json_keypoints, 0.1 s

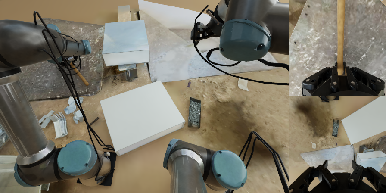R 373 -191 433, 49 -2 -87, 2 100 -1, 87. L 627 587 60, 21 16 -96, -71 71 -4, 22. Camera -111 -8 766, 58 7 -81, 8 -100 -3
{"right": {"points": [314.0, -188.1, 537.2, 371.6, -244.3, 433.3, 373.4, -136.9, 431.7]}, "left": {"points": [602.0, 568.3, 175.5, 612.2, 602.3, 58.9, 642.0, 572.4, 60.4]}}

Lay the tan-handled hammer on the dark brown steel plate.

{"right": {"points": [314.0, -188.0, 537.3, 371.7, -244.3, 433.3, 373.4, -136.8, 431.7]}, "left": {"points": [602.1, 568.4, 171.5, 619.9, 594.6, 55.3, 634.2, 580.1, 56.0]}}
